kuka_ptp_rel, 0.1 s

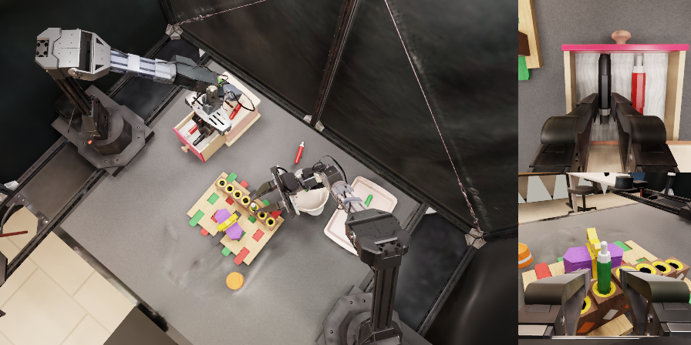R joints -40 38 12 74 82 -141, 95 -29 80, -83 50 -25, 52 86 1, 28. L joints 43 4 27 -9 70 -36, 175 224 90, -25 2 -97, 10 100 0, 13. Camera -63 -174 1107, 22 18 -96, 61 -79 -1

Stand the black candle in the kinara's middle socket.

R: PTP_REL {A1 -0.19, A2 -0.36, A3 -0.01, A4 -0.18, A5 0.20, A6 0.30}
R: GRIP(30.1)
L: PTP_REL {A1 0.15, A2 -0.26, A3 -0.34, A4 0.06, A5 0.53, A6 0.02}
L: GRIP(0.0)
